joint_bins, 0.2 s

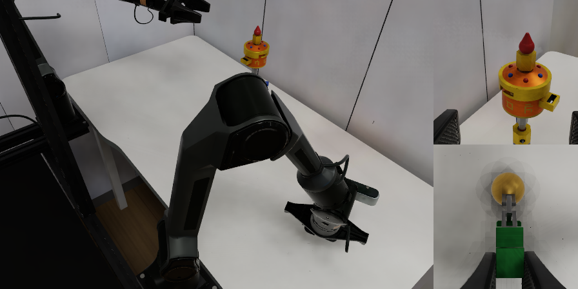R joints -29 103 -42 44 25 -92, 306 -399 45, 34 15 -93, 39 -92 -1, 13. L joints -4 85 -54 84 -53 -65, 371 119 340, 55 -82 -17, -83 -56 -1, 59. Camera -134 -582 702, 45 57 -69, 78 -62 0

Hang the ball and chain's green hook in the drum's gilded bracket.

133 117 126 110 135 141 0 129 128 127 131 128 125 152
